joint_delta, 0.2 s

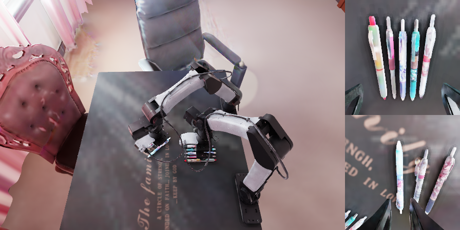R joints 31 130 111 -72 0 -13, 377 -7 67, -1 -1 -100, 70 -72 0, 25. L joints -50 95 58 -54 0 -50, 175 23 57, -1 1 -100, 0 -100 -1, 98. Camera 316 455 948, -1 -57 -82, -100 2 0

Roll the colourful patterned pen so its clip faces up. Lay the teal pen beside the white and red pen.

R504545526522500506501 L502515478540500502501
